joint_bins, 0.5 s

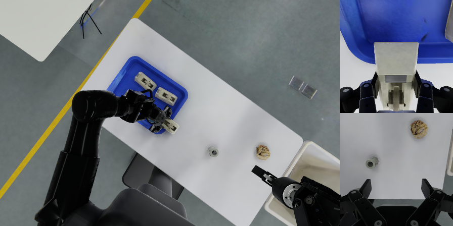R joints 134 -18 -81 95 -5 38 -2, 328 -254 329, 2 0 -100, -3 -100 0, 87. L joints -76 16 46 -75 115 1 -16, 281 156 82, -1 -35 -94, 100 -3 0, 50. Camera 306 148 1003, 3 2 -100, 56 -83 0

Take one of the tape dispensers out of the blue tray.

128 128 128 128 128 128 128 255 132 103 108 123 98 97 157 25
